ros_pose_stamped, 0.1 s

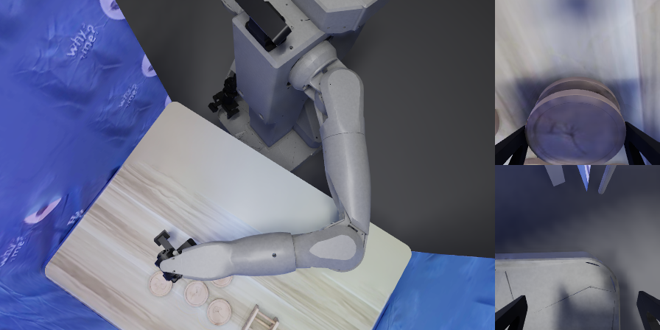R 156 -195 -403, 38 1 -93, 0 -100 -1, 89. L 649 297 32, 0 0 -100, -100 -6 0, 78. Base. Camera 450 367 1091, -14 -17 -97, -78 63 0
right_pose: {position: {x: 0.1561, y: -0.1951, z: -0.4030}, orientation: {x: -0.981, y: 0.002, z: -0.194, w: 0.004}}
right_gripper: {position: 0.0890}
left_pose: {position: {x: 0.6487, y: 0.2971, z: 0.0322}, orientation: {x: -0.728, y: 0.686, z: 0.000, w: 0.002}}
left_gripper: {position: 0.0781}
base: {forward: 0.0000, left: 0.0000, turn_left: 0.000}

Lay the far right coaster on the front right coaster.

right_pose: {position: {x: 0.1563, y: -0.1951, z: -0.4029}, orientation: {x: -0.981, y: 0.002, z: -0.194, w: 0.004}}
left_pose: {position: {x: 0.6483, y: 0.2971, z: 0.0251}, orientation: {x: -0.728, y: 0.686, z: 0.000, w: 0.002}}
left_gripper: {position: 0.0716}
